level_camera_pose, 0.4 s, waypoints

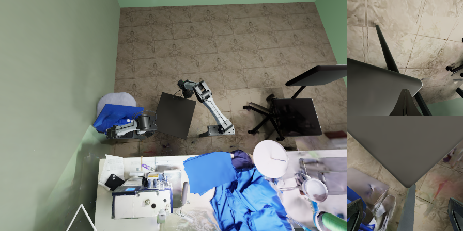R -245 1207 142, 11 97 22, 46 14 -87, 98. L 168 1210 479, 35 94 -3, 89 -32 32, 0. Camera 997, 0 98 22, 100 0 0
R439802286511597522546514413098 L542802370535594497589468532000

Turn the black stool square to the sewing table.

R440805287512597523548515414098 L543806372537593501589465530000
